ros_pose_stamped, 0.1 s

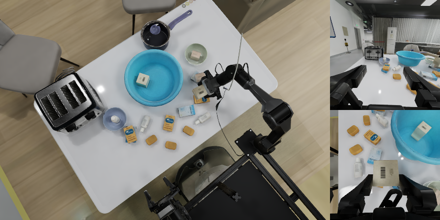R 411 -196 136, 14 51 -85, 98 -21 4, 58. L 184 282 203, 100 -4 1, -4 -100 -1, 88. Camera 299 137 1258, 13 -10 -99, -61 -80 0
right_pose: {position: {x: 0.4107, y: -0.1963, z: 0.1359}, orientation: {x: -0.743, y: -0.608, z: -0.227, w: 0.160}}
right_gripper: {position: 0.0580}
left_pose: {position: {x: 0.1841, y: 0.2816, z: 0.2034}, orientation: {x: 0.703, y: -0.019, z: 0.711, w: 0.010}}
left_gripper: {position: 0.0878}

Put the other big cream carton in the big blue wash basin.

right_pose: {position: {x: 0.4288, y: -0.1866, z: 0.1651}, orientation: {x: -0.761, y: -0.578, z: -0.261, w: 0.136}}
right_gripper: {position: 0.0524}
